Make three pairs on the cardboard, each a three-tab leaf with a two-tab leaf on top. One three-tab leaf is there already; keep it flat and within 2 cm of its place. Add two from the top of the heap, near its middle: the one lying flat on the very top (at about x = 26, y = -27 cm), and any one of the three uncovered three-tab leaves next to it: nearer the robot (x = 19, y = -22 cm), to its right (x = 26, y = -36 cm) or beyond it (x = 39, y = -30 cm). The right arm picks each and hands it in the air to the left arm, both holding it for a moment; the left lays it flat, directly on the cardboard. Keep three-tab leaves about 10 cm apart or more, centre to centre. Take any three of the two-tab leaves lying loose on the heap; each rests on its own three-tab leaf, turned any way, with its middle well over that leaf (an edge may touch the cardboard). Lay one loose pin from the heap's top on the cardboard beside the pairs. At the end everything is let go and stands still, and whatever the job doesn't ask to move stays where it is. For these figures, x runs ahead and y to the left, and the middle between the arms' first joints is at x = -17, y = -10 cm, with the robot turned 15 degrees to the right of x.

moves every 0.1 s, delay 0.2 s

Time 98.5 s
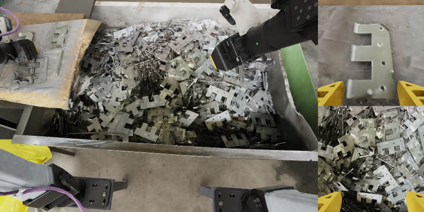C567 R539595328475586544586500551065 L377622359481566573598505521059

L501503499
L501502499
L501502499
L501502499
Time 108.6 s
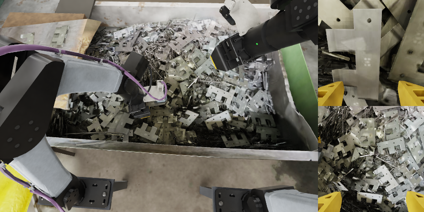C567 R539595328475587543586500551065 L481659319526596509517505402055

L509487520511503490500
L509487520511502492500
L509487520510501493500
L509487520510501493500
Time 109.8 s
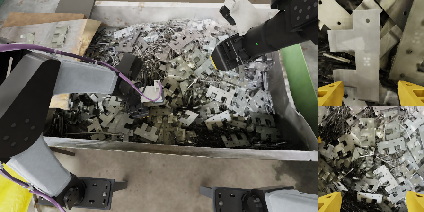C567 R539595328475587543586500551065 L481659319534594509514505401055

L507462518512499494500
L507469517508500494500
L506476517503500494500
L507482519500501493500
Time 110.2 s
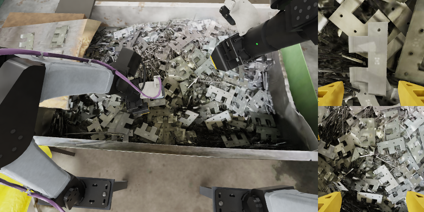C567 R539595328475587543586500551065 L482654322536592515514511402055

L509485521499501492500
L507492517498501492500
L504497511496501493500
L504495508498501494500
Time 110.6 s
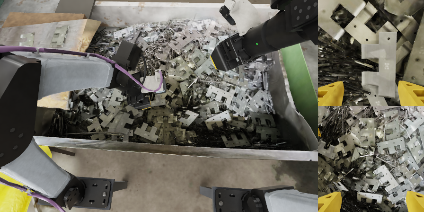C567 R539595328475587543586500551065 L484651325539591515514511402055

L505491509500501494500
L505489510501501494500
L504489510502501494500
L504489510502501495500
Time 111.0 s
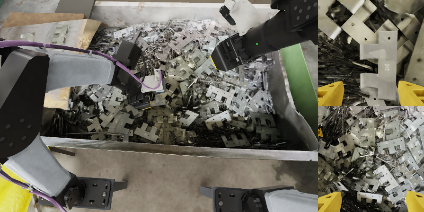C567 R539595328475587543586500551065 L484653325540591512514507401055

L504490510502500495500
L504491509502500496500
L503494505501500497500
L502497502
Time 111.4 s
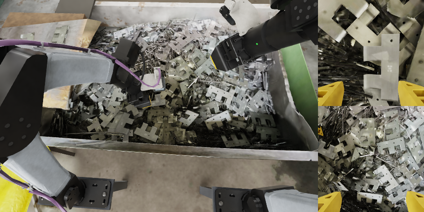C567 R539595328475587543586500551065 L485651327542590512514507401055

L501498501
L500498501
L500499502
L500499502
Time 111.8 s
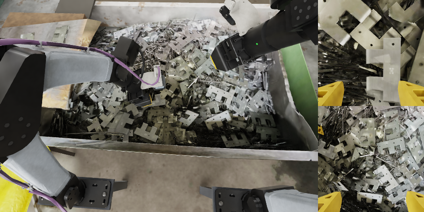C567 R539595328475587543586500551065 L486650327544589512513507401055

hold
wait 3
L498507497498500501505
L496514494496500502505
L496518492495500503500
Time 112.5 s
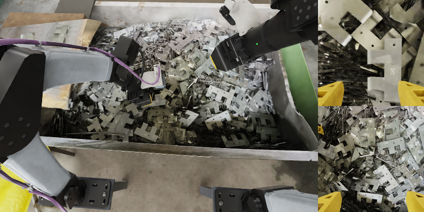C567 R539595328475587543586500551065 L486650328544589512513507401056

L495521491494500503500
L496519491494500503500
L496517492495500502500
L497514492496500502500
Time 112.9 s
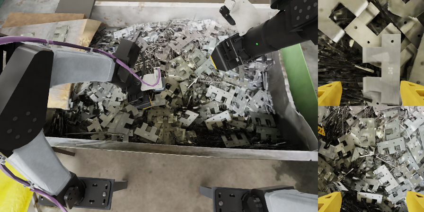C567 R539595328475587543586500551065 L485653327543590509514504401059

L497512493496500502500
L497511494497500502500
L497511494497500502500
L498509494
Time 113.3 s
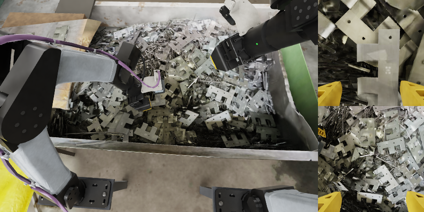C567 R539595328475587543586500551065 L484657325542591506514501401059

L498507495
L498507495
L498507495
L498507495
L498507495
L498507495
L498507495
L498506495
L500499500500500500500
L502491505503500499500
L500487505504500499500
L498484505504499499500
L495484503504498499500
L493485502504498499500
L493489501503498499500
L494492499502499500500
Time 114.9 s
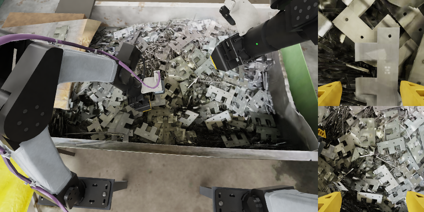C567 R539595328475587543586500551065 L484657325541591506514500401059

L496496498501499500500
L495500497500499501500
L494502495499499501500
L494505494498499501500
L494506494
L494507493497499501500
L494507493497499501500
L494507493497499502500
L494507493497499502500
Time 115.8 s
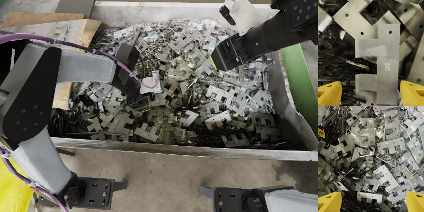C567 R539595328475587543586500551065 L483658325541591506515499401059

L494507493498499502500
L494507493498499502500
L494507493497499502500
L494507493497499502500
L494507493498499502500
L498498500501500501500
L502488506504500499500
L502481509506500498500
L503475511508500498500
L501472508507500497479
L498469505507501497479
L494472500505502497489
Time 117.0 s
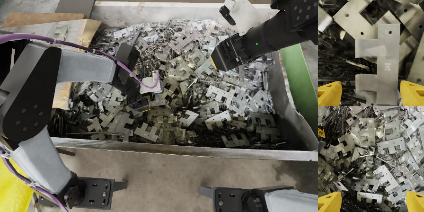C567 R539595328475587543586500551065 L483657325542591506515500401055

L490478494503502497500
L491485490501503497500
L493489488500503497500
L497487492501503497500
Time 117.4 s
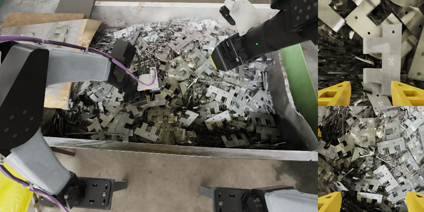C567 R539595328475587543586500551065 L481654326543590508514503401039

L500485495502502497500
L501485497502501497500
L501485497502501497500
L501485497502501497500
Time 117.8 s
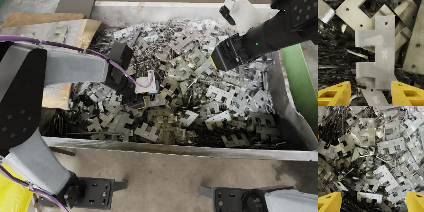C567 R539595328475587543586500551065 L480655324543590506512501401039

L501485497502501497500
L500486498502500497500
L500490499
L500496499
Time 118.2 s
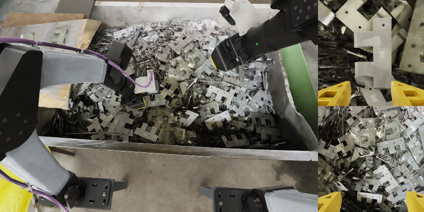C567 R539595328475587543586500551065 L480653324544589507512502401039

hold
hold
hold
hold
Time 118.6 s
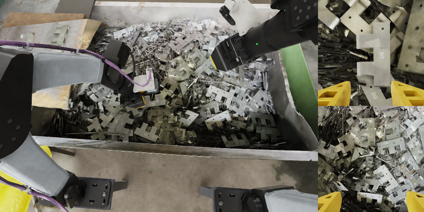C567 R539595328475587543586500551065 L480651323546589508512503401039

hold
L499507497498500501500
L498514495496500502500
L497518493495500503500
L497522491493500503500
L496524491493500503500
L496523491493500503500
L497520492494500503500
L497518493494500503500
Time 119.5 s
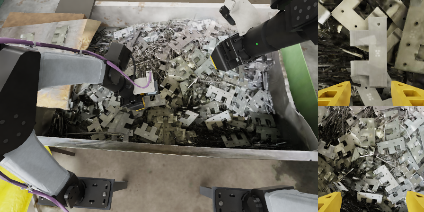C567 R539595328475587543586500551065 L480654322545589504512499401039

L497517494495500502500
L497516494495500502500
L498513495496500502500
L498512495496500502500
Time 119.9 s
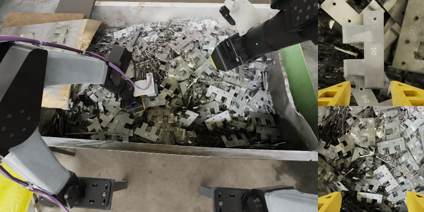C567 R539595328475587543586500551065 L479656321544590502512497401039

L498511496497500502500
L498511496497500502500
L498511496497500502500
L498510497497500502500
L498507498
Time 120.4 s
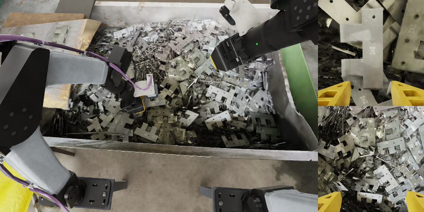C567 R539595328475587543586500551065 L479657320543590501512495401039

L498505500
L498502501
L499498503
L500498502
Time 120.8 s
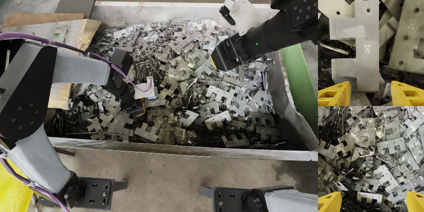C567 R539595328475587543586500551065 L479660319543590498512492401039

L501497502
L501497502
L501497502
L500497502
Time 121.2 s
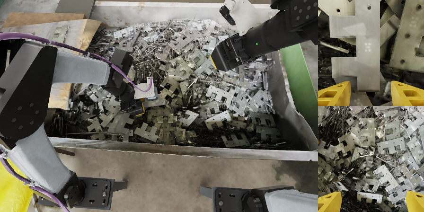C567 R539595328475587543586500551065 L478660319542591498512493401039

L500497502
L500498502
L501497502
L501498502
L501498502
L501498502
L501498502
L501498502
L501498502
L501498502
L501498501
L501498501
L501498501501500499477
L501499501501500499477
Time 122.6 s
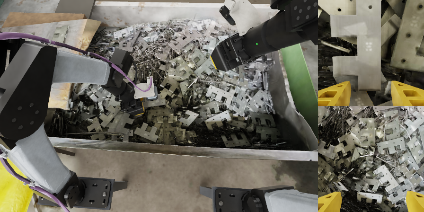C567 R539595328475587543586500551065 L478660319541591498512493401039

L501499504502500499486
L500500506503499499491
L500500505503499499491
L500500505503499499491
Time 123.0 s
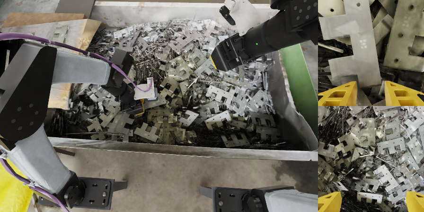C567 R539595328475587543586500551065 L478659317541591496511490401026

L500500505
L500500505
L500500505
L500500505
L500500505
L500500505
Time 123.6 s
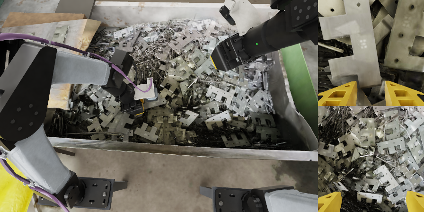C567 R539595328475587543586500551065 L478660317541591496512491401026

L500500505
L500497502
L501495500
L501491500
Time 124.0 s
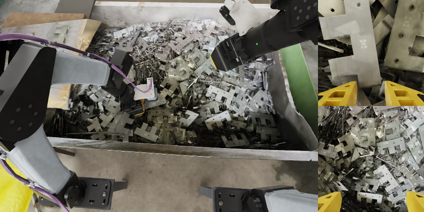C567 R539595328475587543586500551065 L478660317542591497512491401026

L501486500
L502480501
L503475502
L504472504
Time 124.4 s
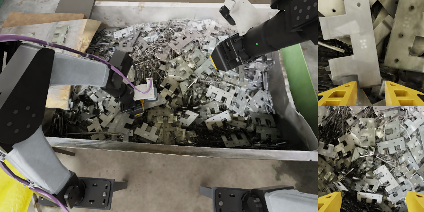C567 R539595328475587543586500551065 L478659317542591498512492401026

L505472505
L503480500496501501490
L500492489492501502490
L497501480489501503490
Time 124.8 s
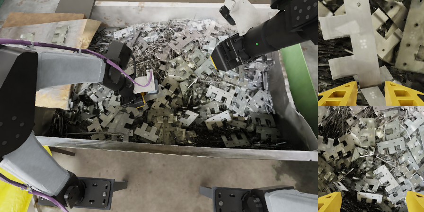C567 R539595328475587543586500551065 L480651323544589507512501401026

L496502479489501503490
L497502479489501503490
L497502480489501503490
L497502481490501503490
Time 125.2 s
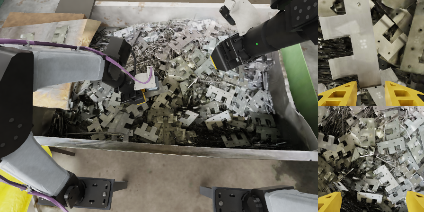C567 R539595328475587543586500551065 L481650325545589508513502401026

L498501484491501502490
L498502485492501502490
L498502487494501502490
L499503490495501501490
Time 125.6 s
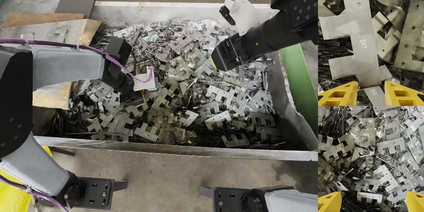C567 R539595328475587543586500551065 L480649322543590504512498401026

L500502494
L500502497
hold
L502501500
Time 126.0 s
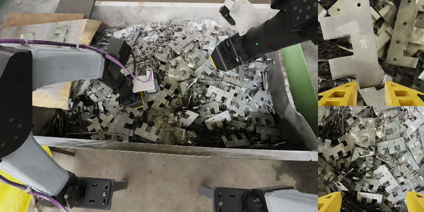C567 R539595328475587543586500551065 L479650320541591499513494401025

L502501500
hold
L501502500
hold
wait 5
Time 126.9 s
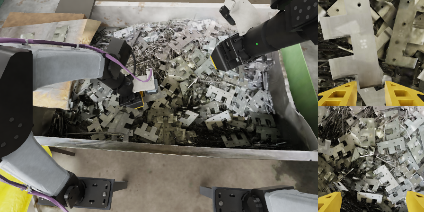C567 R539595328475587543586500551065 L479650320542591499512493401025

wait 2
L489488505501494500490
L477476510501488500490
L461458515501479500490
L447440521502471500490
L442429522503467501490
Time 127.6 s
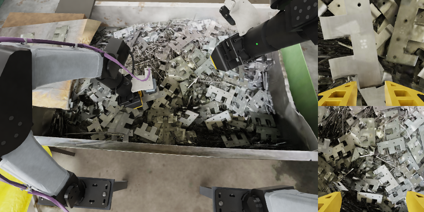C567 R539595328475587543586500551065 L478650320542591499514492401025

L441430519501466501490
L437439514498466502490
L433447511496465503490
L426457512496463503490
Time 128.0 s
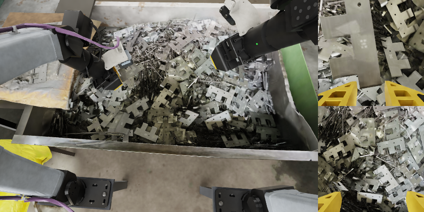C567 R539595328475587543586500551065 L460629331542589518546496411025

L423463513497463503490
L420474515498463503490
L418484517498463503490
L417497519497463502490
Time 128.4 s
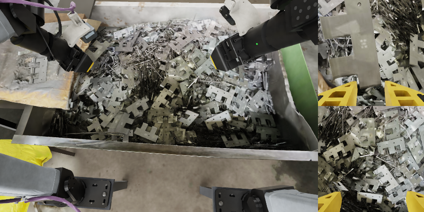C567 R539595328475587543586500551065 L441617338535589529571495430025

L417505521496464502490
L416506522497464502490
L415502524499464503490
L417501523499464503490
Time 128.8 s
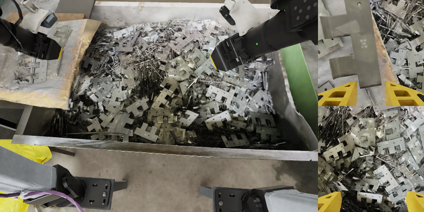C567 R539595328475587543586500551065 L413613347521589539593494463025

L419502523500465503490
L442508515498473503490
L462514506496481502490
L480510500496489502490
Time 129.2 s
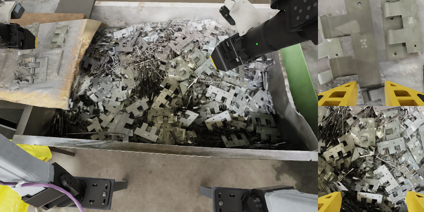C567 R539595328475587543586500551065 L392614355509590544599494490025

L486504500498492503490
L488499499499494503490
L488497498499495504490
L489497498499495504490
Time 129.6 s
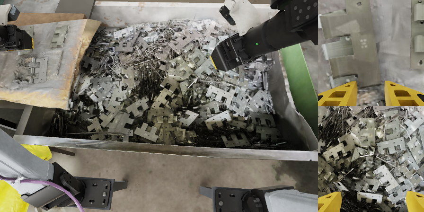C567 R539595328475587543586500551065 L385618357506591541600493502025

L489498498499495504490
L491500497499496503490
L493499498500497502490
L495499499
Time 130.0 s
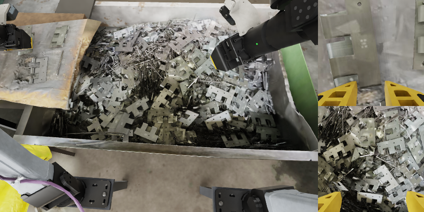C567 R539595328475587543586500551065 L384618357503591541600495504025

L496499500
L498499501
L499499501
L500499501
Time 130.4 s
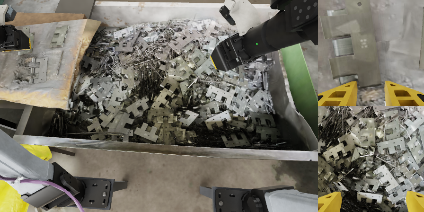C567 R539595328475587543586500551065 L383618357501592540600496507025

L500498502
L500499501
hold
hold
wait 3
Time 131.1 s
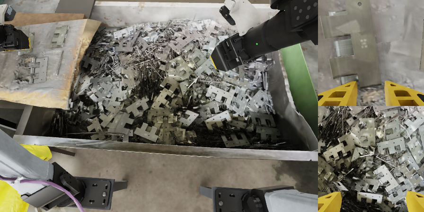C567 R539595328475587543586500551065 L382618357501591541600496507025

hold
hold
hold
hold
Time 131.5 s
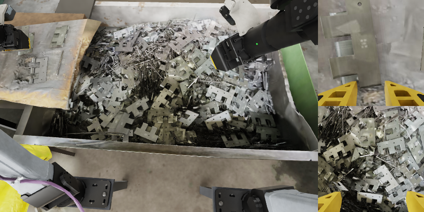C567 R539595328475587543586500551065 L382618357501591541600496507025

L501498500
L501498500
L500502500499500499490
L500507500
L500511500498500498490
L500514500497500498490
L500515500497500498490
L501517500496500497490
L501518500496500497490
L501518500496500497490
L501518500496500497490
L501518500496500497490
L500517500496500498515
L501514500497500498515
L500507500498500499511
